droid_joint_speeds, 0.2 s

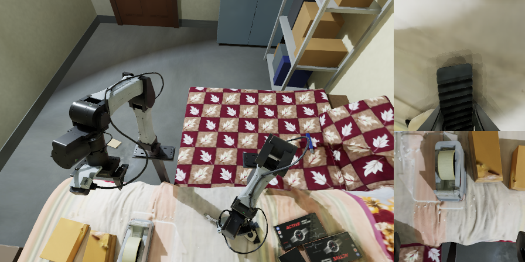R joints -13 78 99 -84 -7 -12, 277 -323 416, 47 1 -88, 1 -100 -1, 98. L joints -28 117 53 -20 -16 45, 311 166 35, 23 19 -95, -92 -27 -28, 24. Camera 448 -17 1025, -55 -5 -84, -9 100 0

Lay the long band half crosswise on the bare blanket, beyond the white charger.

[0.00, 0.00, 0.00, 0.00, 0.00, 0.00, 0.00, -0.02, -0.29, 0.07, -0.13, -0.02, 0.01, 0.89]
